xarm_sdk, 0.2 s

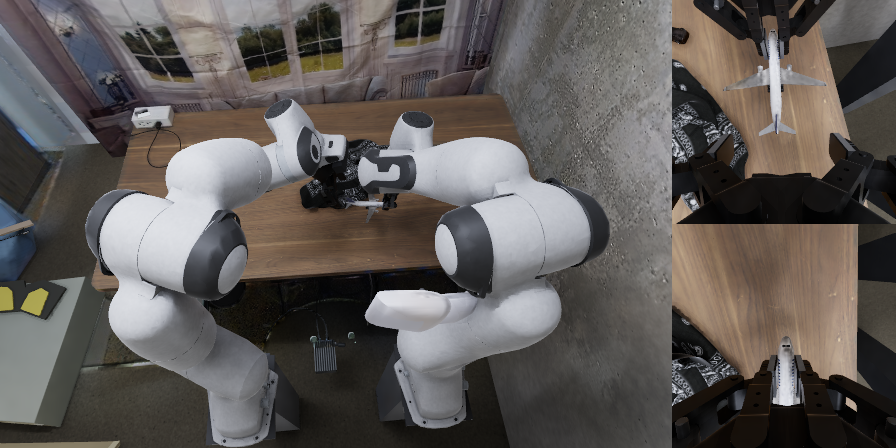R 426 -184 169, 0 11 -99, -99 16 2, 14. L 440 -54 223, -6 -41 -91, -98 19 -2, 85. Camera -200 2 1129, 51 -3 -86, -8 -100 -1
right.set_servo_cartesian([426.3, -184.0, 169.3, 178.9, 6.4, -99.1])
right.set_gripper_position(142)
left.set_servo_cartesian([440.3, -53.8, 222.7, -178.9, -24.6, -101.5])
left.set_gripper_position(848)

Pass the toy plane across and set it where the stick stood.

right.set_servo_cartesian([410.9, -169.4, 172.0, 180.3, 7.7, -101.9])
right.set_gripper_position(0)
left.set_servo_cartesian([442.7, -45.6, 232.5, -179.9, -27.2, -101.6])
left.set_gripper_position(850)
